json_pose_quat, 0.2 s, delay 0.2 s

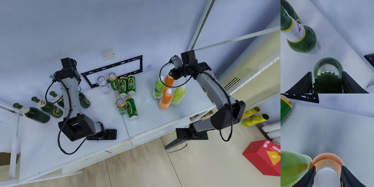R 350 -166 247, 51 34 -79, 55 -83 0, 30. L 234 474 257, 18 54 -82, 95 -32 -1, 34. Camera -171 50 929, 47 -1 -88, -1 -100 0
{"right": {"position": [0.350, -0.166, 0.247], "rotation": [0.093, -0.907, -0.272, -0.308], "gripper": 0.030}, "left": {"position": [0.234, 0.474, 0.257], "rotation": [0.177, -0.775, -0.557, -0.241], "gripper": 0.034}}

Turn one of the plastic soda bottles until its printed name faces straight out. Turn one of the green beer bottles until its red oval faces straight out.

{"right": {"position": [0.346, -0.187, 0.243], "rotation": [0.005, -0.947, -0.065, -0.314], "gripper": 0.026}, "left": {"position": [0.245, 0.462, 0.254], "rotation": [0.102, -0.880, -0.369, -0.280], "gripper": 0.030}}
